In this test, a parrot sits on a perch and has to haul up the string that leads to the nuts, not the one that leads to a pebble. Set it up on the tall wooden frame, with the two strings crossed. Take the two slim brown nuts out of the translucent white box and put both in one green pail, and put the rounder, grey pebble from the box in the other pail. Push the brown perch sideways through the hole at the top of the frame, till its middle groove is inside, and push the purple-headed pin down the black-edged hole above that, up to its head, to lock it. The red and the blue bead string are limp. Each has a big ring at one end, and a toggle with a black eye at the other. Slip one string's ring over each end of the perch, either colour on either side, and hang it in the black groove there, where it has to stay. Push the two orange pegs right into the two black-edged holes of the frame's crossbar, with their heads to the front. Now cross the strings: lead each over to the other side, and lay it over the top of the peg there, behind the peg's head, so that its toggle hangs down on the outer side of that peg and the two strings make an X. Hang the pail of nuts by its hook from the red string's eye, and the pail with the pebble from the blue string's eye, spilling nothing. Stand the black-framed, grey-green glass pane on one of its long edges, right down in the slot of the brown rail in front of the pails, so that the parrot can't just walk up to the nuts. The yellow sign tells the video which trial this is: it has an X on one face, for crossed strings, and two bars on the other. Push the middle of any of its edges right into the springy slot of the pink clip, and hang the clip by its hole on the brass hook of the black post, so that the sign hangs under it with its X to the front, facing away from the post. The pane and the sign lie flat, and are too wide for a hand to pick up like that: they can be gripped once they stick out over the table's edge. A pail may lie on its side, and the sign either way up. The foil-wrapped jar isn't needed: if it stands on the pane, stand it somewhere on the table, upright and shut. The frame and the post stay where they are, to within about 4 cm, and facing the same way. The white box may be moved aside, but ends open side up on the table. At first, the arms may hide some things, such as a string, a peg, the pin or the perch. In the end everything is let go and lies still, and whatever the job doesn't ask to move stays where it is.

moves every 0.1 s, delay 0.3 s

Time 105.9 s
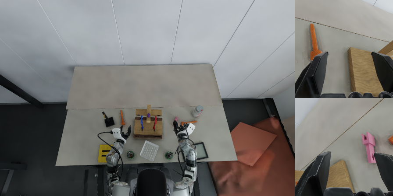C563 R551746326497554584575557467056e562745252 L468755325521538590593464494055e453752244

R517515502489510491500 L489515503495490513500
R514514501490509492500 L490513502496491512500
R513512502491509492500 L490512502496491511500
R513511503491509491500 L490513502496491511500
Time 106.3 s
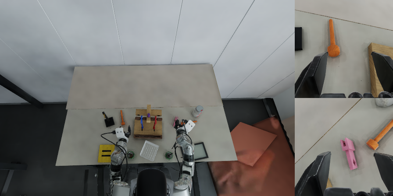C563 R556751328518566573575539447056e559743258 L465761327500546589598483509055e456753245

R510509501494506494500 L492509501497494508500
R509507501495505495500 L494505500499497505500
R508506501495505495500 L496501500500498503500
R509506502495506495500 L497500500
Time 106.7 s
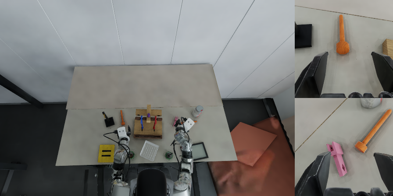C563 R560755329530571564573527437056e558741261 L463765327487549586598495518055e458753246

R509507502494506495500 L497501500
R509507502494507494500 L497501500
R507505501496505495500 L498500500
R505503500498503497500
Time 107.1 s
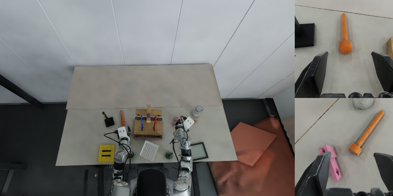C563 R562757330536573558571519432056e557740263 L462766327485549586598498519055e458753247

R504500500
R503500500
R503499500
R503499500
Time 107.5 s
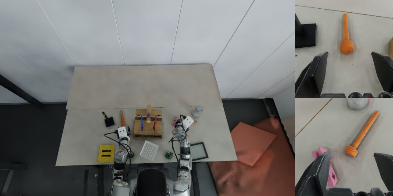C563 R563759330541574553569513428056e556739265 L462766327483549585598499520055e458753247

R502499500
hold
hold
hold
hold
